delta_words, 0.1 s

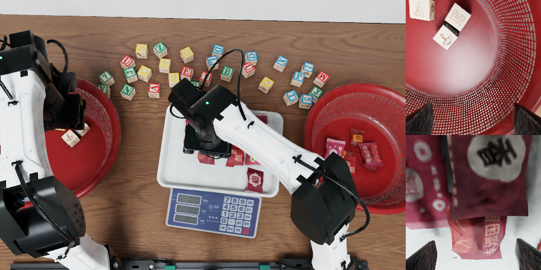R 40 807 263, -1 100 0, 99 1 -11, 62. L -276 728 292, 0 100 0, 100 0 1, 63. Camera 913, 4 94 35, 100 -4 0

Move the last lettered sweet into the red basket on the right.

R right 5 down 16 near 4 tipnear 1 cw 1 tipright 1 open 1 L close 1
